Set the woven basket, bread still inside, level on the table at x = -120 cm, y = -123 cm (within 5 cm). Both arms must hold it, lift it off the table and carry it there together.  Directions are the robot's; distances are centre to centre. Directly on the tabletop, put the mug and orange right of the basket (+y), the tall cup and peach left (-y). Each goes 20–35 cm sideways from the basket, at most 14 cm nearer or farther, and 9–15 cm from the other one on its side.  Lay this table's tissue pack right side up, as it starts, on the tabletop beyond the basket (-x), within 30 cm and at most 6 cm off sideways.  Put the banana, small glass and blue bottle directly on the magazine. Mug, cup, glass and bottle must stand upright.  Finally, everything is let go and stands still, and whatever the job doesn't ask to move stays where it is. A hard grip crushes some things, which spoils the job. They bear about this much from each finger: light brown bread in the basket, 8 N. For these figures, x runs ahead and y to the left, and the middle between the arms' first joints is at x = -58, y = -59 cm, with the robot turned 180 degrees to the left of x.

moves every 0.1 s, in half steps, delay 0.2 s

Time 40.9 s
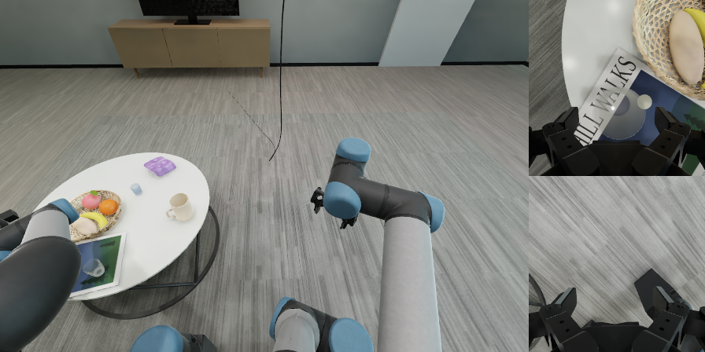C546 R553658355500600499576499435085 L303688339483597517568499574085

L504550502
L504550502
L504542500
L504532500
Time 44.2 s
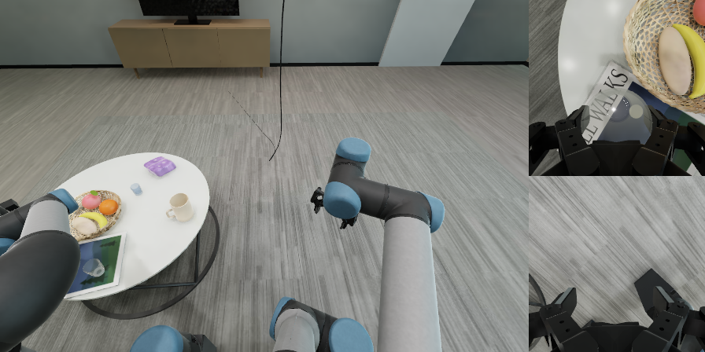C546 R553658355500600499576499435085 L301682346482597517568500573062

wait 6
L496502505
L487498520
L470492544500504500490
L452486575
L433482608500508500490
L418480639498510499490
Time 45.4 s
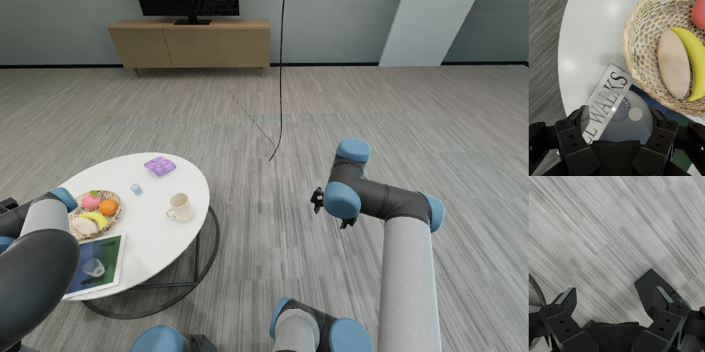C546 R553658355500600499576499435085 L299682349482597517568500573062

L406482664498512499490
L401486686498514499490
L398494704500516500490
L401502717500518500490
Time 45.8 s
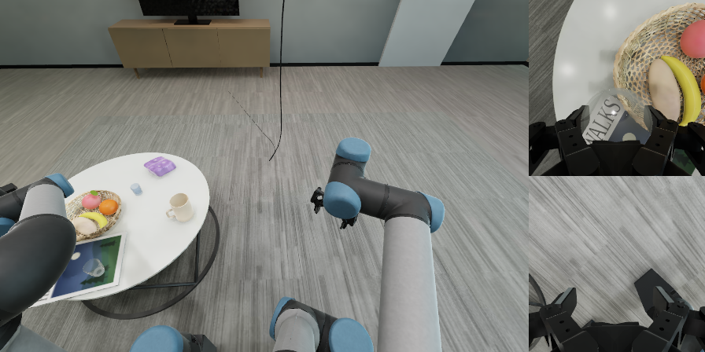C546 R553658355500600499576499435085 L289679365483597517571500570062

L408514722500518500490
L416524723500518500490
L426536719500518500490
L441546710500518500490
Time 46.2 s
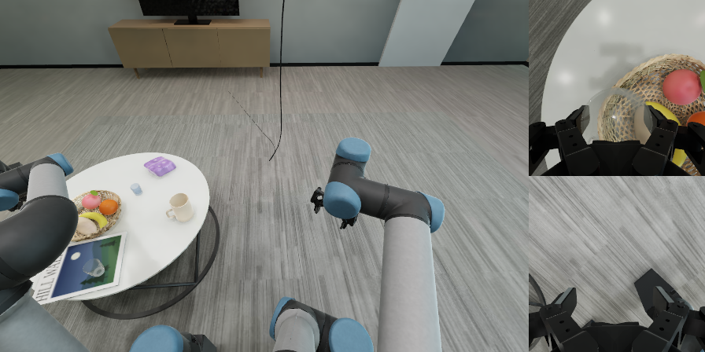C546 R553658355500600499576499435085 L277679391484597519576500565062

L454554696498518499490
L467560680498516499490
L478562661498516499490
L488560639499514497490
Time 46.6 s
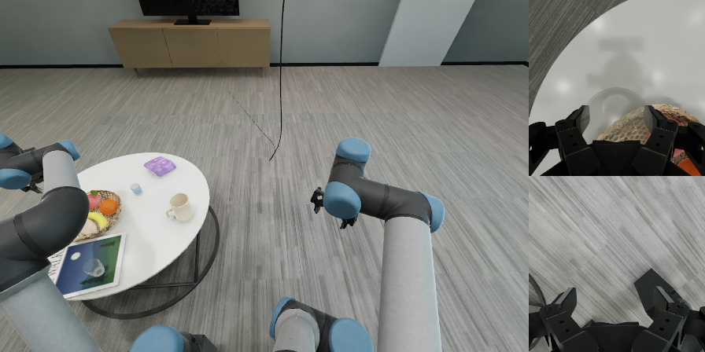C546 R553658355500600499576499435085 L269684416485597520581500559062

L495556616501512498490
L499548591501510498490
L502538564500506500490
L504528541
